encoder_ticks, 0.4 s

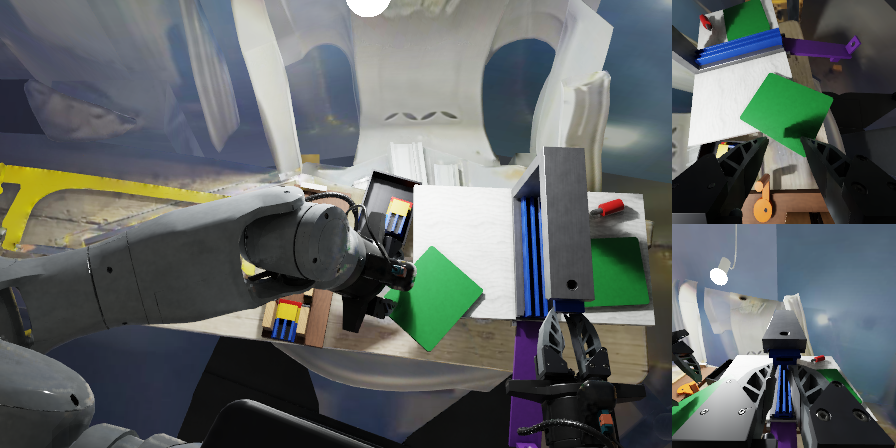R joints -114 -29 42 -109 28 -34 -35, 299 -185 198, 93 31 -22, 31 -95 -1, 15. L joints 79 -52 -35 -105 11 38 -39, 286 13 107, 15 -47 -87, -99 -11 -11, 39. Camera 88 22 992, 27 10 -96, 35 -94 0
746,1716,2530,805,2367,1663,1647,15,2947,1461,1645,853,2170,2485,1600,39

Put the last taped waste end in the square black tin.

746,1716,2530,805,2367,1663,1647,14,2982,1520,1631,799,2168,2536,1600,64
